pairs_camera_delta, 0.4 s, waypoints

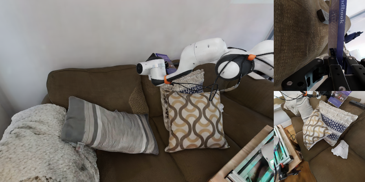R 244 -188 1092, 68 -13 73, 55 -56 -62, 12. Camera 871, 5 -82 -57

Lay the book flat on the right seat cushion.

position x=+21 y=-37 z=-38 rotation rx=-0.8 ry=+1.7 rz=+0.0 grip=-12
